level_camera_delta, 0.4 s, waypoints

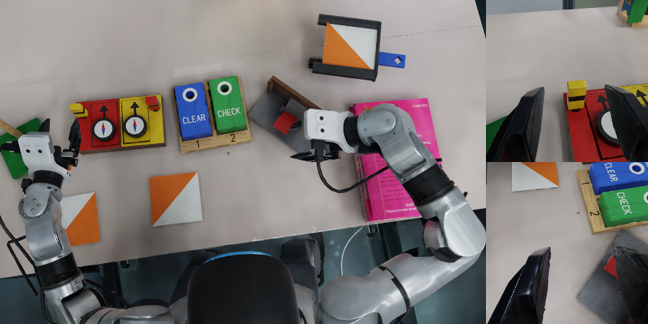R 93 779 215, -76 65 3, 2 -3 100, 46. L -333 806 260, 2 25 97, 100 -1 -2, 47. Camera 921, 0 97 23, 100 0 0

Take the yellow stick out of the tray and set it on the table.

R500500500500500500501 L505552542500499499499
